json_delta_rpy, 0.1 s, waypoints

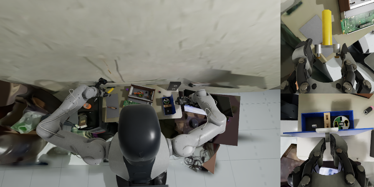R 352 -362 64, -5 73 -68, 100 7 0, 9. L 434 272 199, 20 -37 -91, -51 -83 23, 59. Camera 70 -22 1280, 31 0 -95, -5 -100 -2

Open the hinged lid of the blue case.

{"right": {"position": {"x": 2.4, "y": -6.6, "z": -4.9}, "rotation": {"roll": 3.6, "pitch": 0.3, "yaw": 0.1}, "grip": 0.00}, "left": {"position": {"x": -0.2, "y": -0.6, "z": -0.2}, "rotation": {"roll": 0.0, "pitch": -0.1, "yaw": 0.1}, "grip": 0.15}}
